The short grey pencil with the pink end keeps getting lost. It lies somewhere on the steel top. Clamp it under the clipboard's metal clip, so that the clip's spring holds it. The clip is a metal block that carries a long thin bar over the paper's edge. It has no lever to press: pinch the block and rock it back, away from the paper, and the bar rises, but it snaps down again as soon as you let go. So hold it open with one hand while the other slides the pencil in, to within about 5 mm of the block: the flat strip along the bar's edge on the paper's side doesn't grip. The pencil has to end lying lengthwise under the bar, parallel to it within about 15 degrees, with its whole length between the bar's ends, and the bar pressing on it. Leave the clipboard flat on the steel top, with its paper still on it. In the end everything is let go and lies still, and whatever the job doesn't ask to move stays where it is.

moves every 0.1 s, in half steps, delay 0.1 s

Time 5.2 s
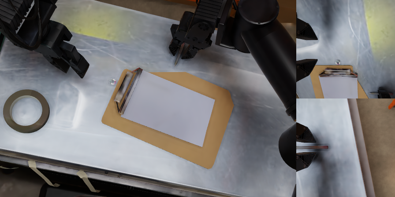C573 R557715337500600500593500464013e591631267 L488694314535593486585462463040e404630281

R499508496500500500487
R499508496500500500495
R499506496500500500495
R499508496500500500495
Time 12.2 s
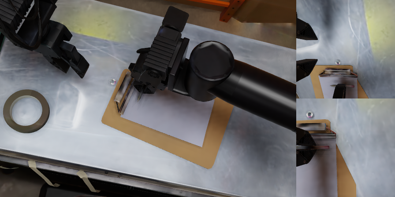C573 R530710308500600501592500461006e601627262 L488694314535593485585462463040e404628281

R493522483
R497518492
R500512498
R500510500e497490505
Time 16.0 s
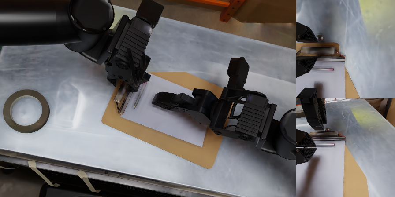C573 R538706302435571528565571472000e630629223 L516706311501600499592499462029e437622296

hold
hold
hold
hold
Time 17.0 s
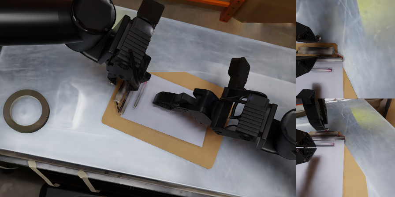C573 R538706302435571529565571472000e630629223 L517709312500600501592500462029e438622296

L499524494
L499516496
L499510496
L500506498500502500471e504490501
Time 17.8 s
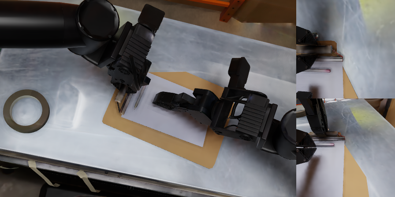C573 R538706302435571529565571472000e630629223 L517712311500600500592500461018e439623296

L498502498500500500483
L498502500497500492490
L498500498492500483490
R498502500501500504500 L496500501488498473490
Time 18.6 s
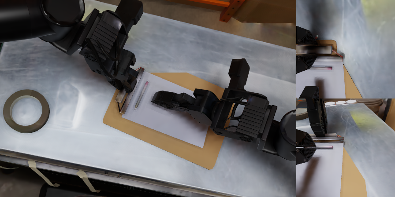C573 R537707303432566531561575474000e630630223 L518712311527596489588471462018e427625293

R488512500 L494500501492498483490e476520487
R488512502 L496500501491498481490e476520487
R486512504 L496500501491498481490
R488510502 L496500503494498485490
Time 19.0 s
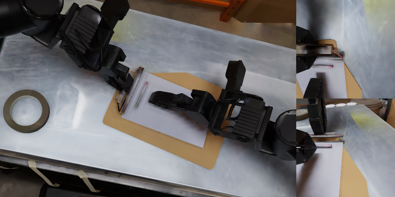C573 R535709304430564531559576474000e629631224 L517711311541589483582455465018e422628291

R492504499 L496500503491500481490
R496502501 L496498503488500475490
L494500503491498481490
L494500503494498487490
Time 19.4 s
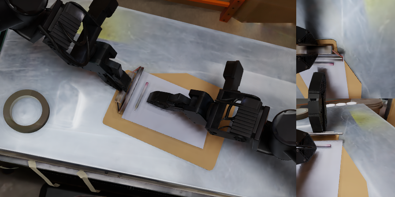C573 R535710304430564531559576474000e629632225 L517711311554581477574442468018e419631289

R496500499 L496500503497498492490
hold
hold
hold
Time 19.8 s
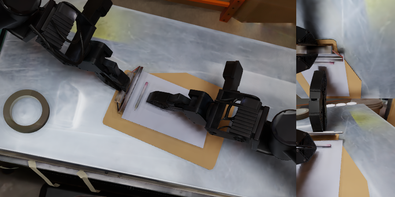C573 R535710304430564531559577474000e629632225 L517711311557579476573439469018e418632288

hold
R496508501
R492516499500498498500
R488514502
R485506506
R481502509
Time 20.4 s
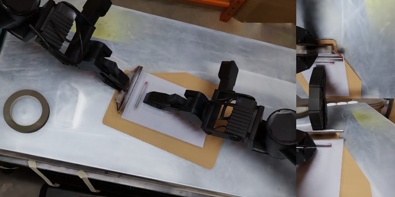C573 R532712304430565530559576475000e628633226 L517711311557579476573439469018e418632288

R477500511
R477500511
R477500511
R477498511
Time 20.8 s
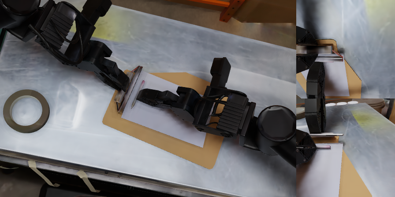C573 R527712306430565530560576475000e626635230 L517711311557579476573439469018e418632288

R477498511
R483498510
R487500508
R495500505
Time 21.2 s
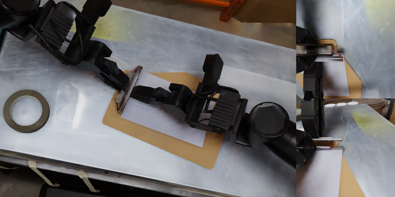C573 R523712308430565530560576475000e624636232 L517711311557579476573439469018e418632288

R498500502
R512496498
R523492493
R535480487
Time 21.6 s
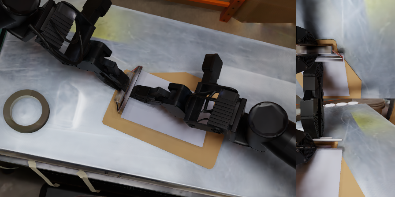C573 R525712307430565530560576475000e625635231 L517711311557579476573439469018e418632288

R538470486
R537454489
R533442491
R518460497e513490476
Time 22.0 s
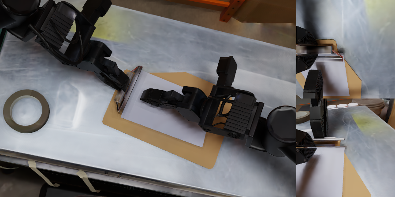C573 R532704304430565529559576474000e628632226 L517711311557579476573439469018e418632288

R508484503e504502487
hold
hold
hold
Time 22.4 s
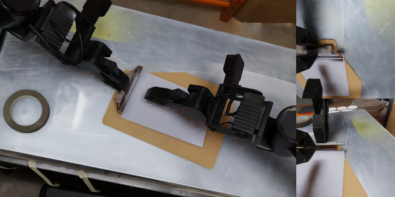C573 R533702304430565530560576475000e629631224 L517711311557579476573439469018e418631288

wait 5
R509484495500500500514 L502500500503500508490
R519466491500500500510 L502500500507500517490
R523456493502500502517 L502502498512502527490
R523454495502500502512 L503502495515502532490
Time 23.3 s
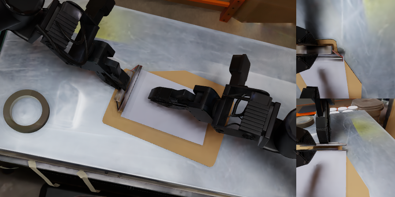C573 R536698302430565530560576475011e631628221 L517711312548586481580449468018e420630290

R523454493500500500518 L503502495515504534490
R523454493502500500513 L503502495515504534490
R512472496502500502508 L503502493514504530490
R502490500 L505502493512504527490
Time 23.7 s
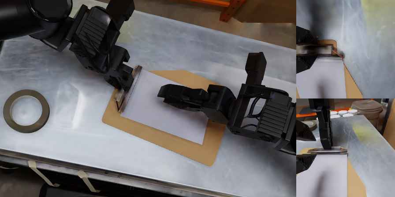C573 R540690301430565530560576475029e633624217 L517712312525596491589473463018e426627293

R496496501 L505502493507502519490
R498496500 L505502493504502514490
L503502493503502508490
L503502493e506510499
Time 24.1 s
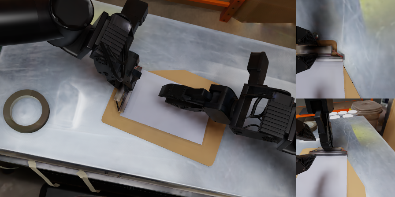C573 R540690301430564530559577475029e633624216 L517712312514599495591485463018e431626294

L503502493500502500514e502510498
L505502491498502500509
L503502492498502500506
L505500493
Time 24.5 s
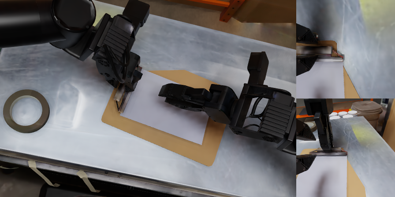C573 R540690301429564530559577475029e633624216 L517712312513599496592486462025e431626294

L503500493
L503500495
hold
L502484498
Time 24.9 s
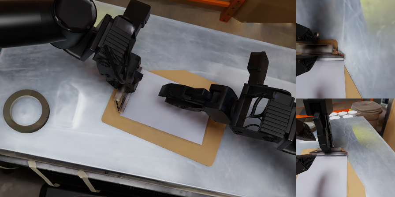C573 R540690301429564530559577475029e633624216 L517712311513599495591486462025e432626294

L500470500
L496450501503500504513
L492436501505500509513
L496436501507500509521
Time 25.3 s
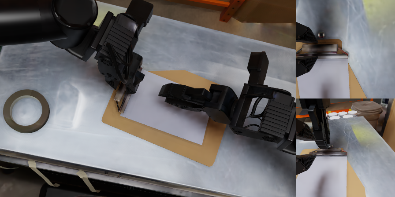C573 R540690301429564530559577475029e633624216 L516706309510599494591488461031e431624295

L498446500507500507515
L498456498505502507509
L500474502
L503478504504500501512
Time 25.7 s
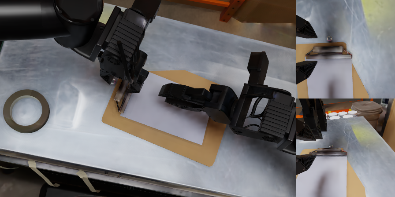C573 R540690301429564530559577475029e633624216 L515697308504600497592495460048e432618296

L500476502503500504512e505468503
L500476502503500504509e507462503
L499478506
L498480502504500501500
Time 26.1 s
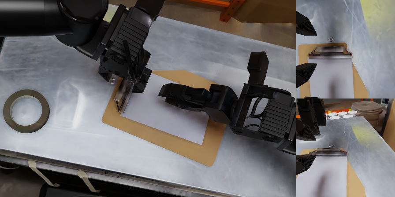C573 R540690301429564530559577475029e633624216 L515694308502600498592498460059e433614296

L498482502503500504500
L498482502e504470501
L500484502e504468499
L497488507
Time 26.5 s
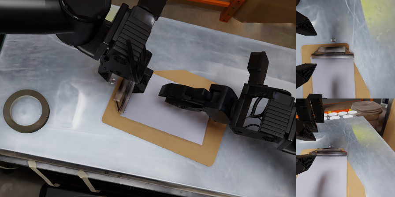C573 R540690301429564530559577475029e633624216 L514691307500600499592499460059e434610296

L501494504
L501498504
L501498504
L501496504
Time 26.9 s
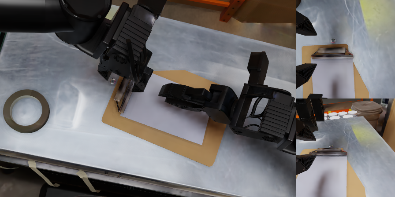C573 R540690301429564530559577475029e633624216 L514690308500600499592500460059e434609296

L500496502
hold
hold
hold
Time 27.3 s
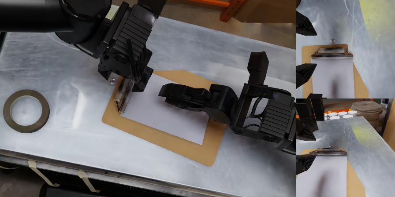C573 R540690301429564530559577475029e633624216 L514690308500600500592500460059e434609296

hold
hold
hold
hold
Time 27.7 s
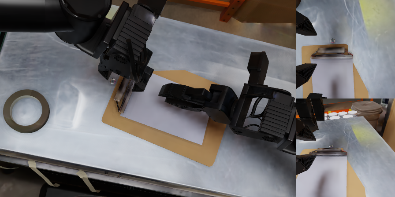C573 R540690301429564530559577475029e633624216 L514690308500600500592500460059e434608296

hold
hold
hold
hold
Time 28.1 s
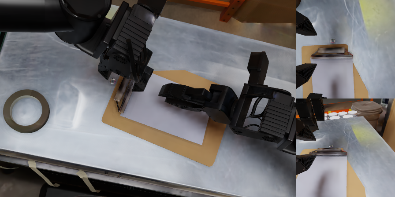C573 R540690301429564530559577475029e633624216 L514690308500600500592500460059e434608296

done
